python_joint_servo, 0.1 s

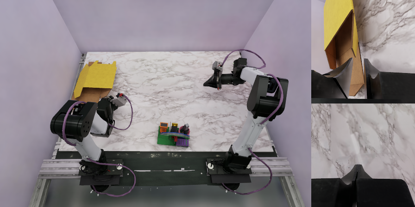R joints -11 120 84 -40 -66 -76, 437 -247 87, 27 87 -41, 96 -29 0, 0. L joints -8 101 13 68 -15 54, 356 332 46, 93 14 -34, -21 -55 -81, 20. Camera -107 49 848, 48 -1 -88, -1 -100 0
right.servo_j([-0.197, 2.097, 1.459, -0.695, -1.155, -1.330])
right.gripper.move(0.000)
left.servo_j([-0.131, 1.761, 0.235, 1.180, -0.260, 0.939])
left.gripper.move(0.020)

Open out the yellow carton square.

left.servo_j([-0.099, 1.808, 0.324, 1.148, -0.217, 0.946])
